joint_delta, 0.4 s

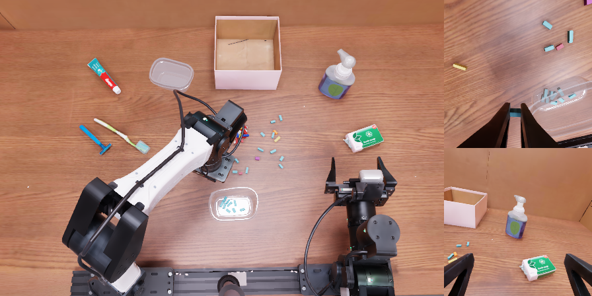R joints -3 1 0 -5 2 -12, 242 -269 178, 99 -9 -10, -7 -98 21, 91. L joints -36 103 74 -62 0 -12, 255 59 93, -1 0 -100, -43 -90 0, 12. Camera 24 31 909, 34 0 -94, -2 -100 0

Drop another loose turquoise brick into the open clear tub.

L411472447529502327497
